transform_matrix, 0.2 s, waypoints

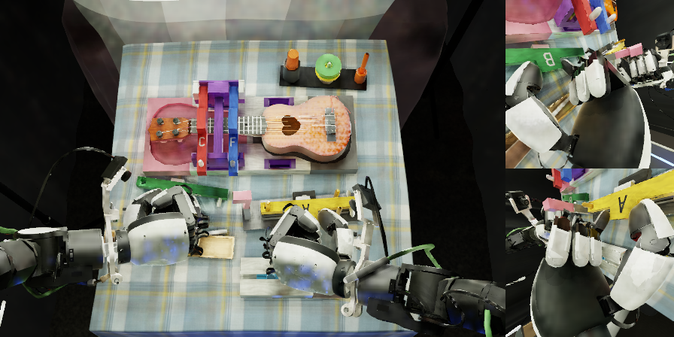R 367 -67 54, 52 0 -85, 1 -100 1, 32, tips 41 103 70, 45 49 82, 26 79 3, 39 82 -12, 57 74 -22. L 411 146 14, 61 -9 -78, -14 -99 0, 35, tips 23 -103 81, 24 -46 86, 19 -76 14, 35 -76 4, 52 -75 -7. Camera 151 -9 869, 34 3 -94, 1 -100 -3
right matrix: 0.852 0.015 0.523 0.367 0.016 -1.000 0.001 -0.067 0.523 0.008 -0.853 0.054; gripper: 0.032; thumb: 0.041 0.103 0.070; index: 0.045 0.049 0.082; middle: 0.026 0.079 0.003; ring: 0.039 0.082 -0.012; little: 0.057 0.074 -0.022
left matrix: 0.777 -0.141 0.614 0.411 -0.111 -0.990 -0.087 0.146 0.620 -0.001 -0.785 0.014; gripper: 0.035; thumb: 0.023 -0.103 0.081; index: 0.024 -0.046 0.086; middle: 0.019 -0.076 0.014; ring: 0.035 -0.076 0.004; little: 0.052 -0.075 -0.007

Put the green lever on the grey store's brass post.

right matrix: 0.853 0.008 0.522 0.367 0.011 -1.000 -0.002 -0.066 0.522 0.008 -0.853 0.053; gripper: 0.038; thumb: 0.041 0.105 0.071; index: 0.045 0.049 0.083
left matrix: 0.780 -0.138 0.610 0.411 -0.107 -0.990 -0.087 0.146 0.616 0.003 -0.787 0.014; gripper: 0.000
